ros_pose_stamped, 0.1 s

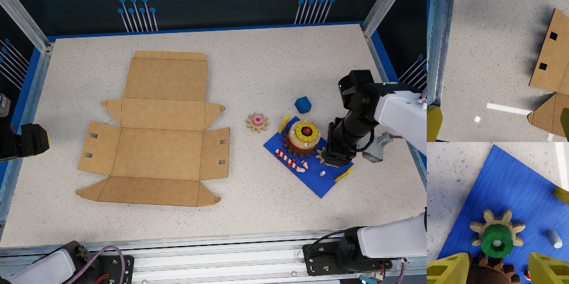R 257 -314 51, 0 0 -100, -94 35 0, 46. L 246 416 191, 34 7 -94, 18 -98 -1, 93. Camera -1 6 696, 42 -1 -91, -5 -100 -1
right_pose: {position: {x: 0.2574, y: -0.3144, z: 0.0514}, orientation: {x: 0.572, y: -0.820, z: -0.001, w: 0.001}}
right_gripper: {position: 0.0462}
left_pose: {position: {x: 0.2457, y: 0.4161, z: 0.1909}, orientation: {x: -0.981, y: -0.087, z: -0.173, w: 0.019}}
left_gripper: {position: 0.0928}

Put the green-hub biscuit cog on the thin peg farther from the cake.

right_pose: {position: {x: 0.2577, y: -0.3147, z: 0.0488}, orientation: {x: 0.574, y: -0.819, z: 0.000, w: 0.000}}
right_gripper: {position: 0.0474}
left_pose: {position: {x: 0.2457, y: 0.4160, z: 0.1909}, orientation: {x: -0.981, y: -0.087, z: -0.173, w: 0.018}}
left_gripper: {position: 0.0930}
